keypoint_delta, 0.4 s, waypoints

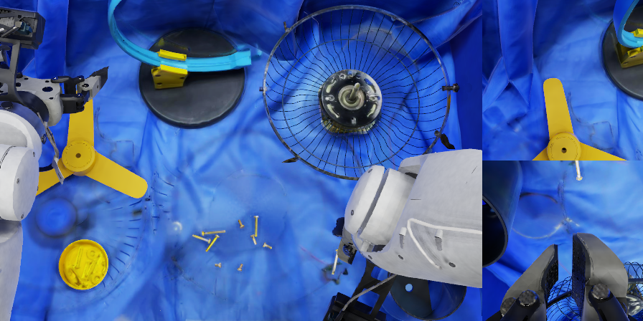R 159 877 127, 0 100 1, -92 0 40, 9. L -245 815 359, 9 61 79, 99 1 -12, 120. Camera 1022, 0 96 27, 100 0 0

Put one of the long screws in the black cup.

R490604515508500499492501498
